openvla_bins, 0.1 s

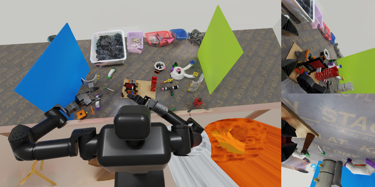R -94 19 1276, -69 -28 66, -51 -47 -73, 12. L -290 -15 1130, 72 -49 50, 60 80 -7, 47. Camera 1178, -1 -49 -87

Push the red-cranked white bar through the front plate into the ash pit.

128 128 128 128 128 128 73 128 128 128 128 128 128 128
